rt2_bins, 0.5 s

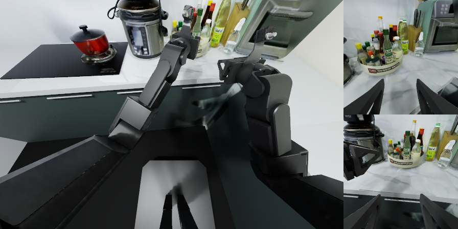R 562 -179 216, 96 20 -20, 20 -98 0, 59. L 699 -59 228, 88 -46 -10, -46 -89 -1, 49. Base. Camera 220 27 424, 50 0 -87, 0 -100 0

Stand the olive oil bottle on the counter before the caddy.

0 128 128 128 128 128 128 104 128 128 128 128 128 128 130 147 127 128
